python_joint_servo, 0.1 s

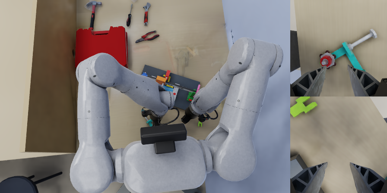R joints 28 -73 -93 -126 -59 4 -4, 192 -188 40, -13 23 -96, -66 71 26, 35. L joints -12 -93 44 -109 70 -47 -2, 184 -23 60, -21 9 -97, 98 -3 -21, 34. Camera 22 50 1057, 30 -3 -95, -10 -99 0
right.servo_j([0.482, -1.270, -1.619, -2.204, -1.026, 0.070, -0.072])
right.gripper.move(0.035)
left.servo_j([-0.217, -1.620, 0.763, -1.895, 1.228, -0.823, -0.027])
left.gripper.move(0.034)

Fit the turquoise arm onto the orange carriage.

right.servo_j([0.492, -1.232, -1.633, -2.213, -0.897, 0.024, -0.049])
right.gripper.move(0.036)
left.servo_j([-0.254, -1.669, 0.809, -1.852, 1.018, -0.770, -0.080])
left.gripper.move(0.036)
